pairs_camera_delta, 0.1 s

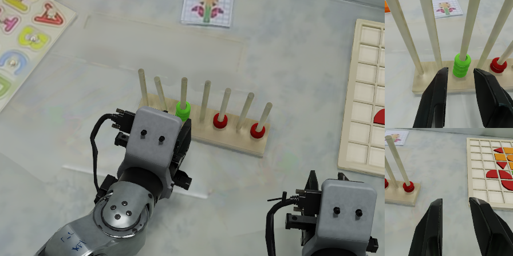R 152 60 643, 11 -70 71, 99 11 -4, 25. L -21 -8 714, 33 -65 69, 93 35 -12, 26. Camera 711, 0 -35 -94

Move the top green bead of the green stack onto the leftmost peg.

R: position x=+0 y=+0 z=+0 grip=-1 | L: position x=+1 y=-3 z=+1 rotation rx=+0.2 ry=+0.1 rz=-0.1 grip=-1
